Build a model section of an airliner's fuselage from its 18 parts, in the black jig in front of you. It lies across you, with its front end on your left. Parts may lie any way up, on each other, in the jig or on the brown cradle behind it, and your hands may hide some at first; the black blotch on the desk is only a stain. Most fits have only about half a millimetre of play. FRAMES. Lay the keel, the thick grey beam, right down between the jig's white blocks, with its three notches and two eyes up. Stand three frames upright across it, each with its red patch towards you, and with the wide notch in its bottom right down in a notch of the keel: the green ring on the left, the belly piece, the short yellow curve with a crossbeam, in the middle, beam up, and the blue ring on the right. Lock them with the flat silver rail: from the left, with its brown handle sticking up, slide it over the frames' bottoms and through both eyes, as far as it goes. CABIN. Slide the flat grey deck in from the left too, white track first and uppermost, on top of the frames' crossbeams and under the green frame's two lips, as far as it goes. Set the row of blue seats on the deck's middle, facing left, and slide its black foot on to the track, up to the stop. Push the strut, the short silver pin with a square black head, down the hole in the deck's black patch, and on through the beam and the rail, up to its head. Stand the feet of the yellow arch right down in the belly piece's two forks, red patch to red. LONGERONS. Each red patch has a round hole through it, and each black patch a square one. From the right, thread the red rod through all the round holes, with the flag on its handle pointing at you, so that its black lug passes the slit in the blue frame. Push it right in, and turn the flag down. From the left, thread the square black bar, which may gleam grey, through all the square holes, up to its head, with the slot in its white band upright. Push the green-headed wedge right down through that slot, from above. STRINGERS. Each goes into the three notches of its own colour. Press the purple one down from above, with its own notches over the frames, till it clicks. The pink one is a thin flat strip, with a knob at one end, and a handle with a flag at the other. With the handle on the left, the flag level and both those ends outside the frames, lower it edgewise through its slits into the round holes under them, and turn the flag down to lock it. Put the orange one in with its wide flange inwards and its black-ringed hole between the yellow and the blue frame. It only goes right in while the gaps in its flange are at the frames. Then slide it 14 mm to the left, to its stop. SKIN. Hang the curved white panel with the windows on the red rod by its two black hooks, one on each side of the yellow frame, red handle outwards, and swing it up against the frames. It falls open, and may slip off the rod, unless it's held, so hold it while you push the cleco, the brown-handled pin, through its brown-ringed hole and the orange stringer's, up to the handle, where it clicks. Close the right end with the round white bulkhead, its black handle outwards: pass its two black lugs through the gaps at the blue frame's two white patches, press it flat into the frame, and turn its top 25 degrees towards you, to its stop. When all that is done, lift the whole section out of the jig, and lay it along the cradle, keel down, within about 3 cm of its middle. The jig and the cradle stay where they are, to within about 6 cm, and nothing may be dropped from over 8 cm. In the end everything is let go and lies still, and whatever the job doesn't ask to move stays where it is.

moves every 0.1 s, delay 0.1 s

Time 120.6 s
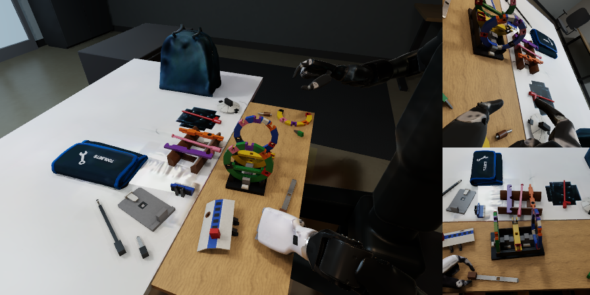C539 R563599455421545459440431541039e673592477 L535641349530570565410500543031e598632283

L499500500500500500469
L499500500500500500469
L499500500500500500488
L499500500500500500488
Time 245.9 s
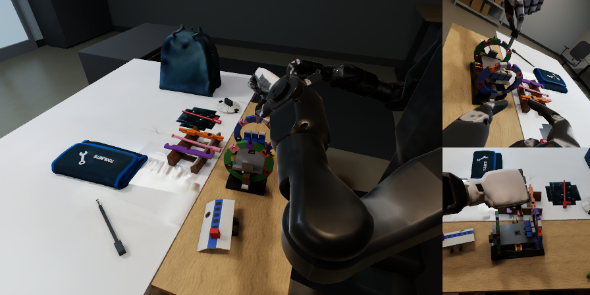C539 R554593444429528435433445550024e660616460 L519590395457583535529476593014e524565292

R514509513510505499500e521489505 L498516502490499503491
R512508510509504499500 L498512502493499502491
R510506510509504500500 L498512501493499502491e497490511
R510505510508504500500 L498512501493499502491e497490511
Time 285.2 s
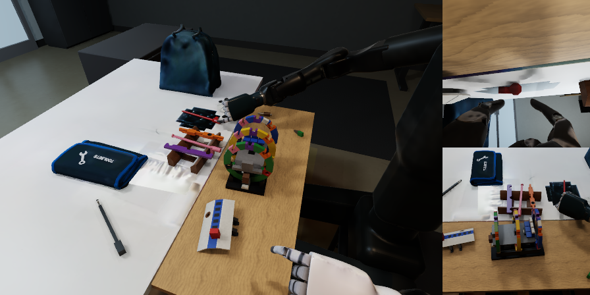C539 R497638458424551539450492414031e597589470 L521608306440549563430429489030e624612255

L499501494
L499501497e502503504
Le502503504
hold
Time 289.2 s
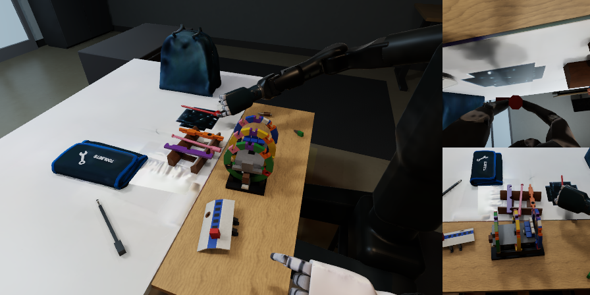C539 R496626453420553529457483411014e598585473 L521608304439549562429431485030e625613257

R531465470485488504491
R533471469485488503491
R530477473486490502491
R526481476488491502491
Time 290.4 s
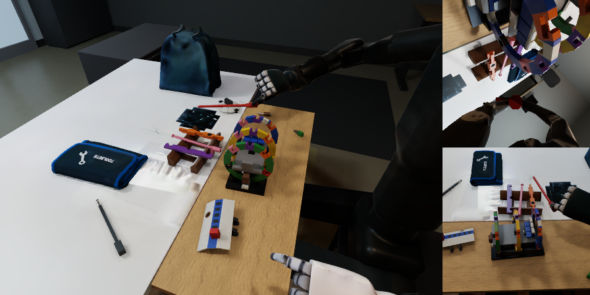C539 R521603423414544473493438421014e614585482 L521608304439549562429431485030e625613257

R523490474488491502491
R520492477489492502491
R521493475489492501491
R523493473488491501491
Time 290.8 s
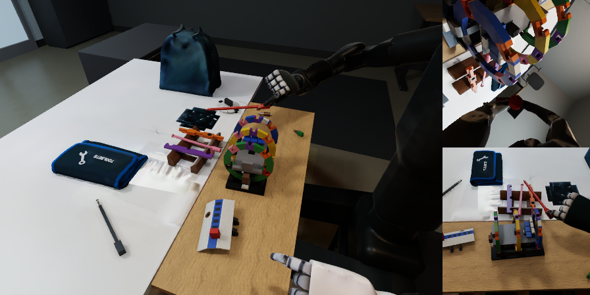C539 R530599414417536457504427432014e616589481 L521608304439549562429431485030e625613257

R521493475489492502491
R518496479490493501491
R515497482491494501491
R513498484492495501491
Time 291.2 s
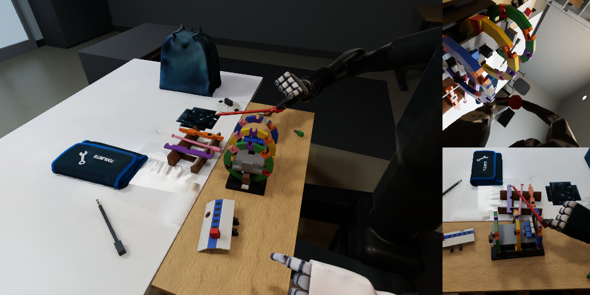C539 R536597406421527445512419442014e617593479 L521608304439549562429431485030e625613257

R511498486494495501491
R508499490496497500491
R507499492497497500491
R507499493497497500491
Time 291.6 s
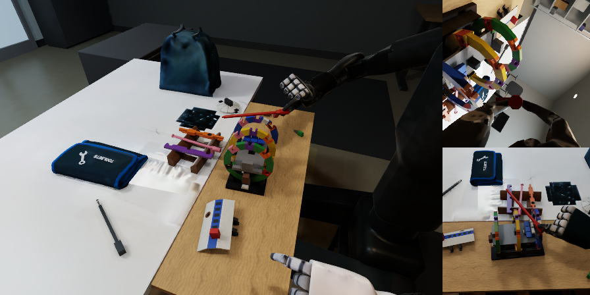C539 R539596402423523441515416448014e617596477 L521608304439549562429431485030e625613257

R507499492496497500491
R507500492496497500491
R507500492497497500491
R507500492497497500491
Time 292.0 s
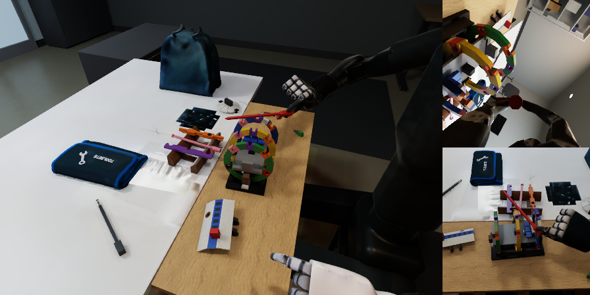C539 R541596400425521438517414451014e617597476 L521608304439549562429431485030e625613257

R505500495498498500491
R504500496
R503500498
R502499498
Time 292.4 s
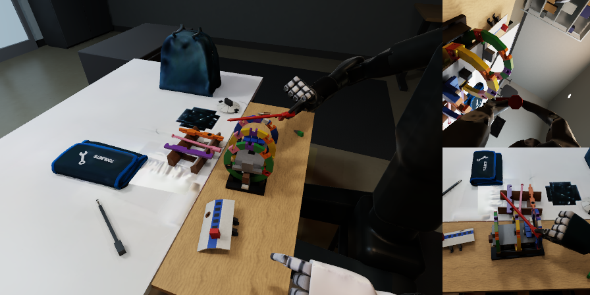C539 R542596399425519437517413453014e617598475 L521608304439549562429431485030e625613257

hold
R502500499
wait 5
L500498509499504500494
L500496518497509500494
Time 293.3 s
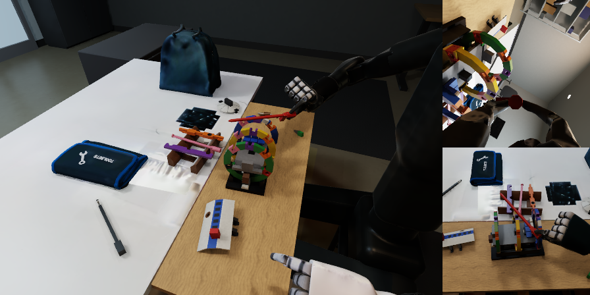C539 R542596399426519436517413453014e617598475 L521609304440549563429431486031e623612256

L500491529496514500500
L499487536495516501500
L499485540495518501500
L499485540495518501500
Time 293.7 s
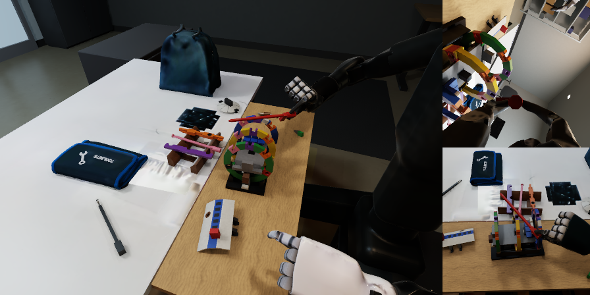C539 R542596399426519436517413453014e617598475 L521607316454554570426432504029e615612253

L499487528496513502500e471501498
L499487529497513502500e470502501
L500487534496515501500
L499488528497512501500
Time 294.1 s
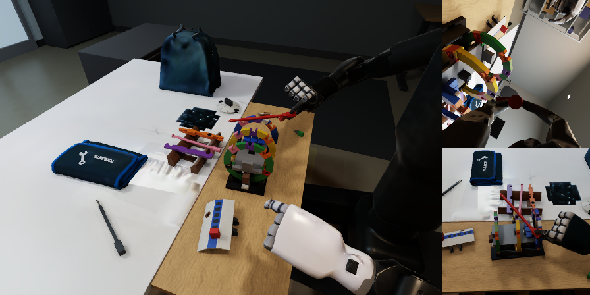C539 R542596399426519436517413453014e617598475 L520604329468559574428434521029e603611252

L499486528497513502500
L500487533496515501500
L499488528497512501500
L497487528497512502500
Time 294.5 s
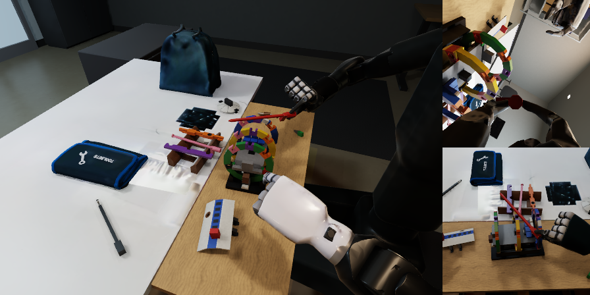C539 R542596399426519436517413453014e617598475 L521600340480561576434434536029e589610253

L498488533496515501500
L498489527496512501500
L497486528496513502500
L498487533496515501500
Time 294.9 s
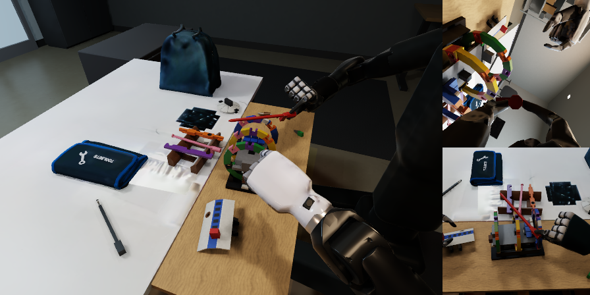C539 R542596399426519436518413453014e617598475 L521598350494566575440438550029e575608257

L497488527497512502500
L497485528498512502500
L499487533496515501500
L498488528497512501500
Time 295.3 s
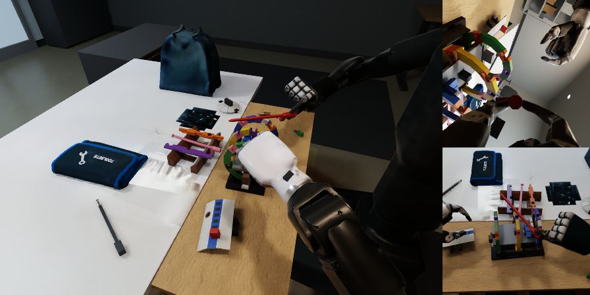C539 R542596399426519436518413453014e617598475 L521596360506570572449441562029e563605262

L497485530498512502500
L499487534497515501500
L499488529498512501500
L498485530498512501500
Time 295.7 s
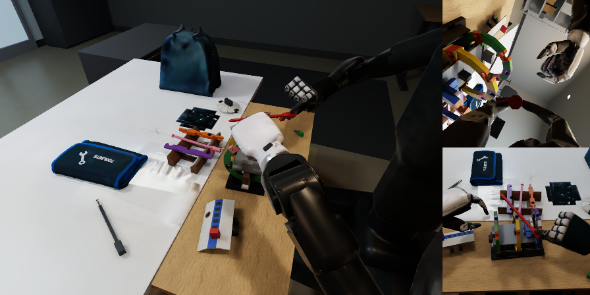C539 R542596399426519436518413453014e617598475 L521592373519573565462444574029e549601273

L499487534496515500500
L498488529497512501500
L500490531499510501500
L504496531498511500500
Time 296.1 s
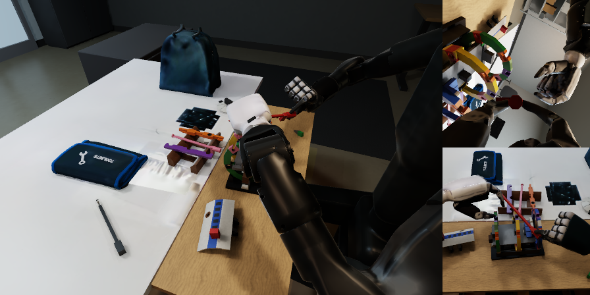C539 R542596399426519436518413453014e617598475 L520589382528576559473448581029e540597283

L505500528498510499500
L506502521500505500500
L506508514
L506511510
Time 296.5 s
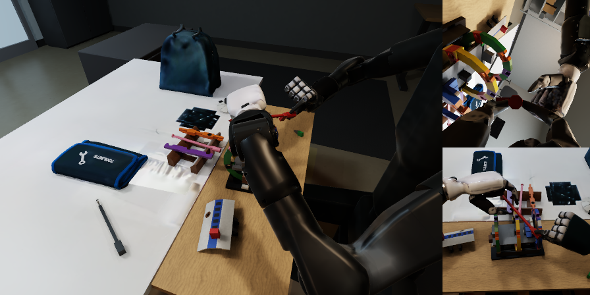C539 R542596399426519436518413453014e617598475 L522590390534577554481449584029e535596292

L506510507
L505508506
L503505504
L503505503e499498498
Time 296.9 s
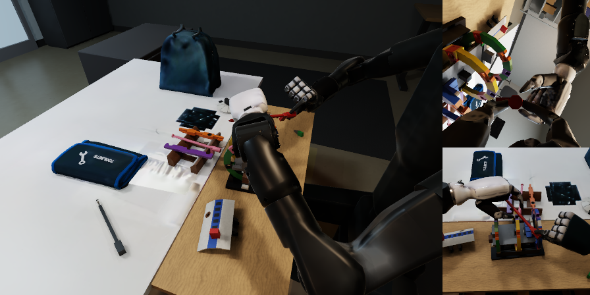C539 R542596399426519436518413453014e617598475 L524594393534577554481450584029e536598294

L503505504e499497498
L503508503
L502506503
L502504503
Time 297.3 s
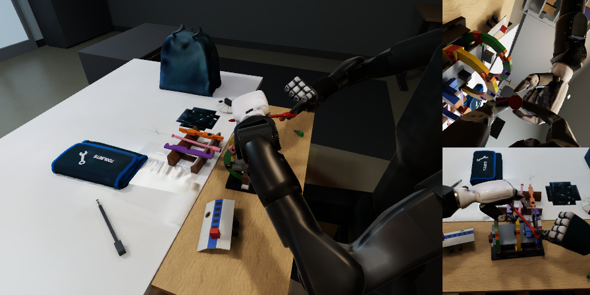C539 R542596399426519436518413453014e617598475 L525596395534577554481449584029e536598294

L501502501
hold
hold
hold
L500500500500500500473
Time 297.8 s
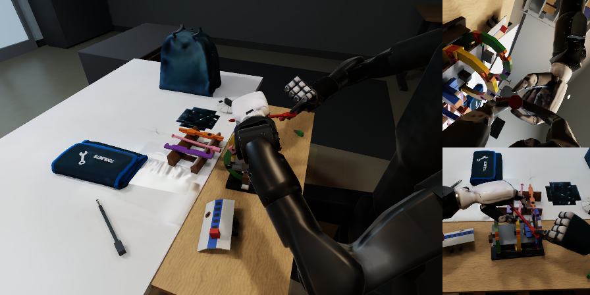C539 R542596399426519436518413453014e617598475 L525596395534577554481449584029e536599294

L500500500500500500473
hold
hold
hold
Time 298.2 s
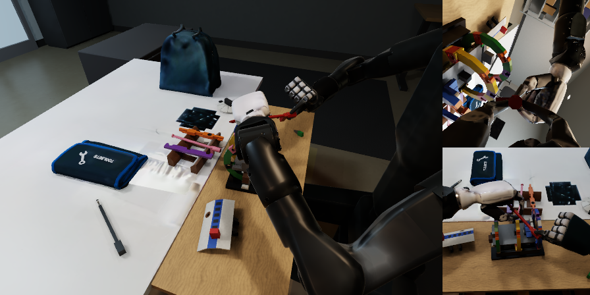C539 R543596398426520436518413453014e617598475 L525596395534577554481449584005e536599294

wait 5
R500500500500500500527
R500500500500500500527
R500500500500500500518
R499500500500500500505
hold
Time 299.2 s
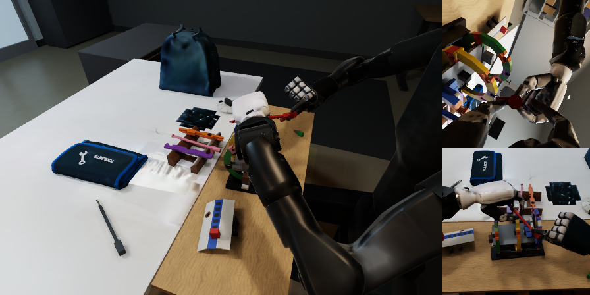C539 R543596398426520436518413453031e618598476 L525596395534577554481449584005e536599294

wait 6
R510497508
R519495517
R522494522497502499500
R519494522494505497500
